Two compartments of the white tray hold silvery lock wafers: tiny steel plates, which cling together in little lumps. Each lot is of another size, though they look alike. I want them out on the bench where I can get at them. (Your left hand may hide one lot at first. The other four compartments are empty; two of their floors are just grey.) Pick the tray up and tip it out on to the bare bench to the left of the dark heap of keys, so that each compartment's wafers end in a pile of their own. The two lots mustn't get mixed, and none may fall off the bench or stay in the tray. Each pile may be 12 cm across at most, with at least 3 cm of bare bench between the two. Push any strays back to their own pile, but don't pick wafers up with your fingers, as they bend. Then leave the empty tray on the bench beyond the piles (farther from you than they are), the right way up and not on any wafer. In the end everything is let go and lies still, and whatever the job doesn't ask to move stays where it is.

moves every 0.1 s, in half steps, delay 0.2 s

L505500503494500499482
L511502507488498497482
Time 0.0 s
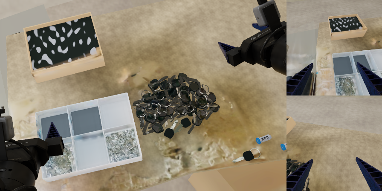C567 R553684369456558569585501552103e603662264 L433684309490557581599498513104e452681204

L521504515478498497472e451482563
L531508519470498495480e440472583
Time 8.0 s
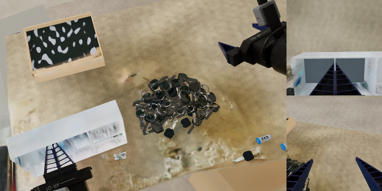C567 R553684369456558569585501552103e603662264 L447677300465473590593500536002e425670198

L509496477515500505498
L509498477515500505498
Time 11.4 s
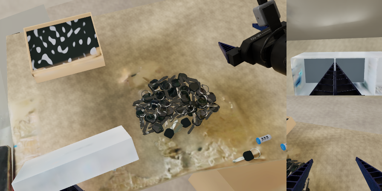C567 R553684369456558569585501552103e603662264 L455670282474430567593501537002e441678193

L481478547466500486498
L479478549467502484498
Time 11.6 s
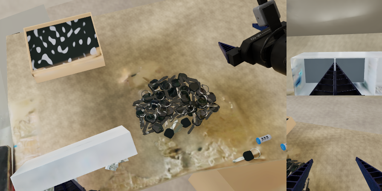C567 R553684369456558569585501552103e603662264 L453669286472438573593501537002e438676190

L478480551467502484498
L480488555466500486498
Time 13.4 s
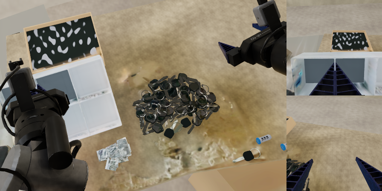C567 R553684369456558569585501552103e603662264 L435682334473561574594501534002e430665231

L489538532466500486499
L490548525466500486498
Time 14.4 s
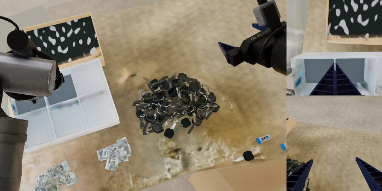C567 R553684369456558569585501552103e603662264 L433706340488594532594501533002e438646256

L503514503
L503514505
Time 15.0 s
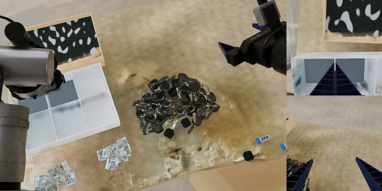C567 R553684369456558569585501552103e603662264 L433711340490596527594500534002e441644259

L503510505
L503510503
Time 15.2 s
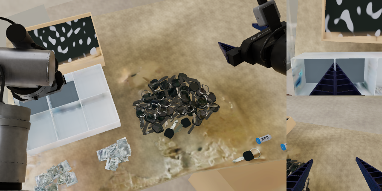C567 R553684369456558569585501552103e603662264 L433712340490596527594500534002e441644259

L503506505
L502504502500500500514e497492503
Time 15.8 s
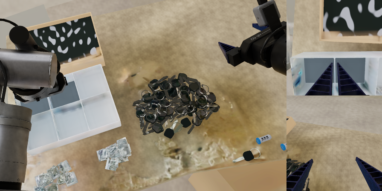C567 R553684369456558569585501552103e603662264 L433714340490596526594500534012e441643259

hold
hold
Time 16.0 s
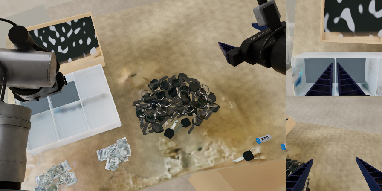C567 R553684369456558569585501552103e603662264 L433713340490596526594500534012e441643259

hold
hold
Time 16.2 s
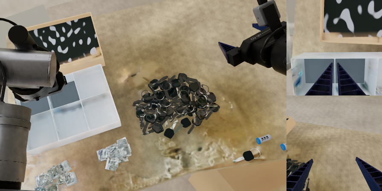C567 R553684369456558569585501552103e603662264 L433713340491596527594500534012e441643259

hold
L501482494
L503464488
L503446486
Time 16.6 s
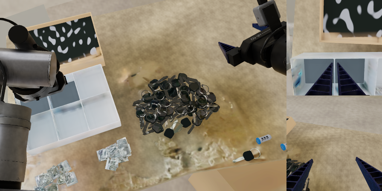C567 R553684369456558569585501552103e603662264 L434711339491596526594500533012e440643259

L506436483
L500430484506500501540
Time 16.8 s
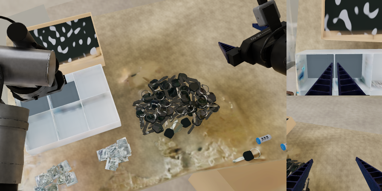C567 R553684369456558569585501552103e603662264 L434707338491596526594500534012e439643258

L494430482511500505540
L492438474509500504540
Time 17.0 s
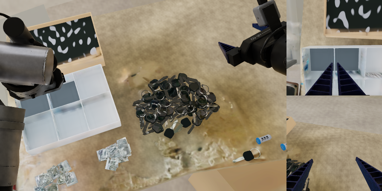C567 R553684369456558569585501552103e603662264 L434698336490595529594500534035e435644256

L490444469508500502540
L487450464508500502540e451498471
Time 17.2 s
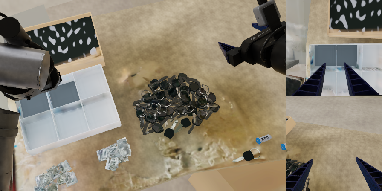C567 R553684369456558569585501552103e603662264 L434693334489594531594500533056e433645254

L487456464508500502531e447492470
L486460462505502505516
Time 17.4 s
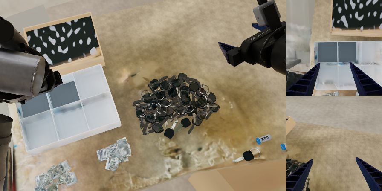C567 R553684369456558569585501552103e603662264 L433688331489594534594499534087e429645251

L490464463503500503505
L490464463504500501500
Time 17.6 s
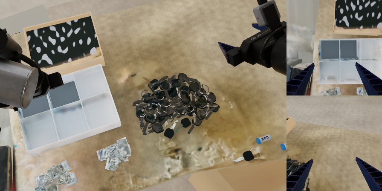C567 R553684369456558569585501552103e603662264 L431683326488593536594500533102e424645248

L488466462504500501500e454478469
L485468464505500503500e452472469
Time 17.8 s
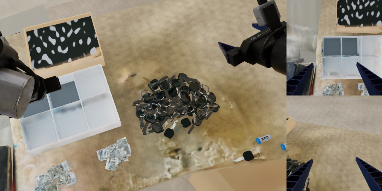C567 R553684369456558569585501552103e603662264 L430679322488592537594499533102e420643246

L487472466
L494484480
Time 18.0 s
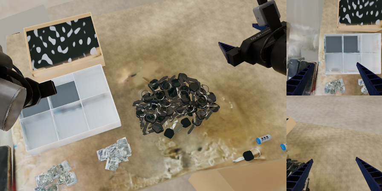C567 R553684369456558569585501552103e603662264 L429676319487592538594499533102e417641243

L495494493
hold
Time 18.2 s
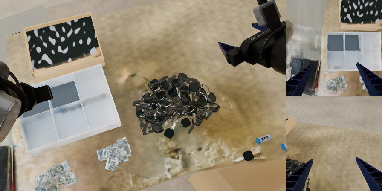C567 R553684369456558569585501552103e603662264 L429675317487591539595500533102e414640242

hold
hold
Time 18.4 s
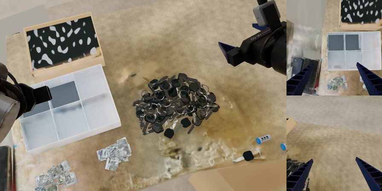C567 R553684369456558569585501552103e603662264 L429675317487591539594500533102e414640242

hold
hold
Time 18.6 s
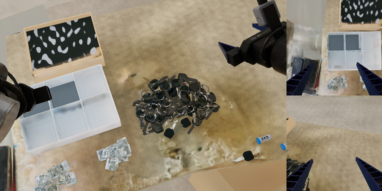C567 R553684369456558569585501552103e603662264 L428674317487591539595500533102e414640242

hold
hold
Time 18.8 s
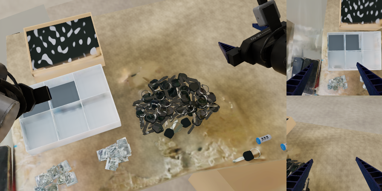C567 R553684369456558569585501552103e603662264 L428674317487591539594500533102e414640241

hold
hold
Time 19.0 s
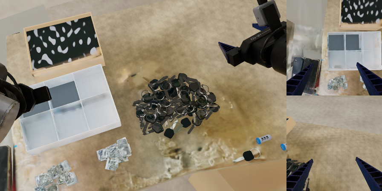C567 R553684369456558569585501552103e603662264 L428674317487591539594500533102e414640241

hold
hold
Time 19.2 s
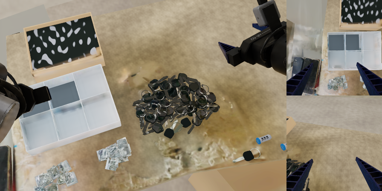C567 R553684369456558569585501552103e603662264 L428674317487591539594500533102e414640241

hold
hold
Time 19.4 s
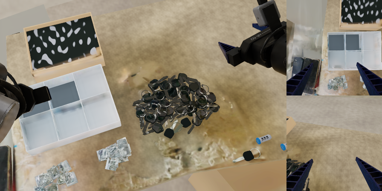C567 R553684369456558569585501552103e603662264 L428674317487591539594500533102e414640241

done
